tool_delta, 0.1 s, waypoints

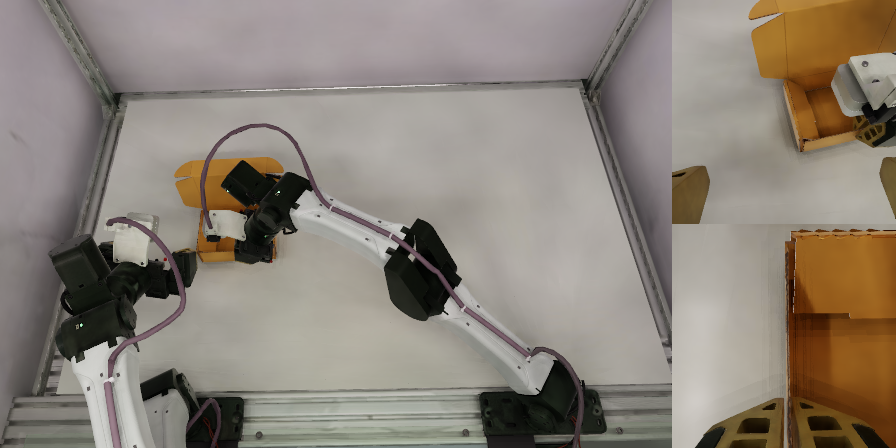R -210 906 440, -51 86 -6, -4 5 100, 2. L -318 769 379, 12 59 79, 99 0 -15, 88. Camera 943, -2 87 48, 100 3 0

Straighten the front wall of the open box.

R501500500500501500498 L500500500499500500501
